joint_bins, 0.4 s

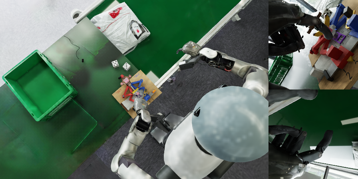R joints 3 -45 13 -111 37 18 18, 347 -341 128, 18 17 -97, 98 -1 18, 54, tips 96 90 104, 39 160 136, 15 103 70, -4 109 76, -20 105 68. L joints -33 17 -68 -108 -66 -61 15, 277 87 92, 16 34 -93, -62 76 17, 84, tips 101 -88 95, 42 -181 131, 15 -102 70, -3 -112 70, -17 -107 70. Camera 246 168 1236, 14 -12 -98, -68 -73 -1

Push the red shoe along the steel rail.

128 128 128 128 128 128 128 166 128 128 128 128 128 128 128 128 128 128 128 128 128 128 128 149 157 159 107 138 149 137 255 128 128 128 128 128 128 128 128 128 128 128 128 128 128 128
